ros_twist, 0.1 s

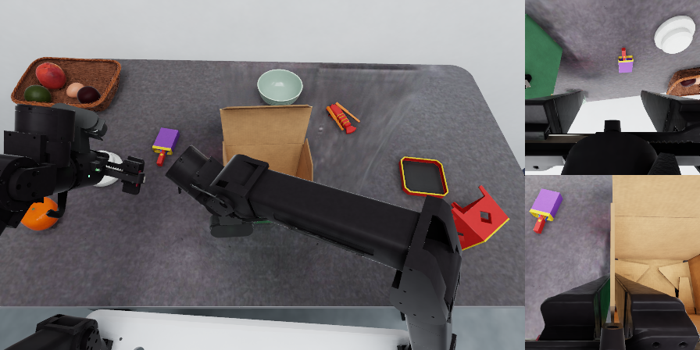R 326 74 153, 65 8 -75, 11 -99 0, 3. L 300 265 226, 61 -13 -78, 23 97 3, 80. Camera -18 5 717, 53 -1 -85, 2 -100 3

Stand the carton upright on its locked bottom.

right_twist: {linear: {x: 0.002, y: 0.002, z: 0.009}, angular: {x: 0.00, y: 0.00, z: 0.00}}
right_gripper: {position: 0.000}
left_twist: {linear: {x: 0.000, y: 0.000, z: 0.000}, angular: {x: 0.00, y: 0.00, z: 0.00}}
left_gripper: {position: 0.080}
